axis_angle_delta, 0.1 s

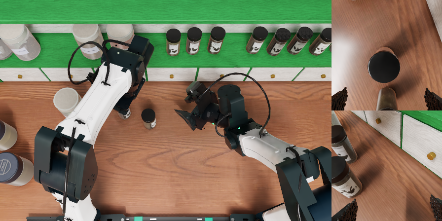R 356 -25 115, 51 71 -48, 80 -59 -2, 71. L 361 162 147, 13 25 -96, 90 -44 1, 73. Camera 31 32 906, 36 0 -93, 0 -100 0

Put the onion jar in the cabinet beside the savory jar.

right position: -3.8 0.8 -1.1; rotation: 0.08 -0.12 0.99 13.7; gripper: 7.2
left position: -0.8 0.1 -1.5; rotation: -0.16 0.90 -0.39 2.8; gripper: 7.2
